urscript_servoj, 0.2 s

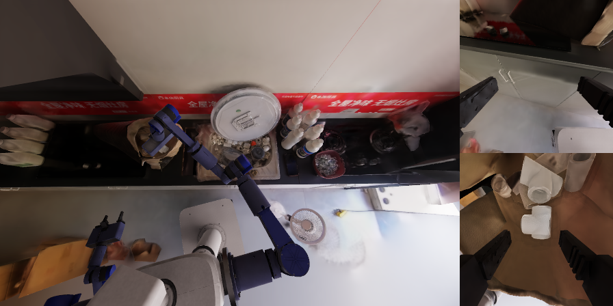R joints -1 104 64 -58 35 107 2, 621 33 322, 17 33 -93, 66 -74 -15, 50. L joints 108 91 -74 -139 22 48 -14, 349 427 114, 85 0 -53, 1 -100 0, 82. Base. Head -28 47. Camera 281 -251 1050, 28 -7 -96, -24 -97 0
servoj([-0.0148, 1.8189, 1.1212, -1.0132, 0.6155, 1.8609, 0.0264]) # right
rq_move(100) # right
servoj([1.8875, 1.5901, -1.2854, -2.4341, 0.3911, 0.8418, -0.2372]) # left
rq_move(0) # left
set_base([0.000, 0.000, 0.0000])
set_head([-0.4876, 0.8202])

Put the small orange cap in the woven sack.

servoj([0.0040, 1.7688, 1.1278, -1.1141, 0.6408, 1.9351, 0.0248]) # right
rq_move(103) # right
set_base([0.000, 0.000, 0.0004])
set_head([-0.4856, 0.8202])
